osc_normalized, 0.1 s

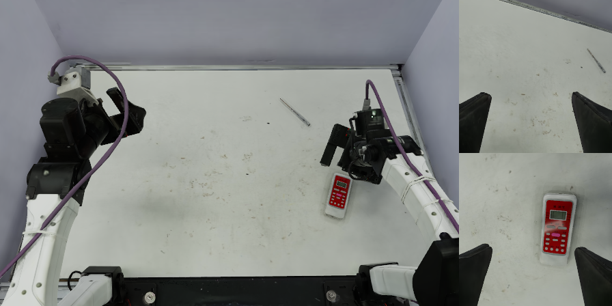R 292 -270 127, 49 -3 -87, -33 -93 -16, 90. L 333 259 302, 93 -18 -33, -3 -91 41, 90. Camera -153 26 947, 51 0 -86, -1 -100 0

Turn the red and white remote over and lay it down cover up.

[-0.003, -0.002, -0.044, 0.003, 0.013, -0.011, -0.99, 0.000, 0.000, 0.000, 0.000, 0.000, 0.000, -1.00]
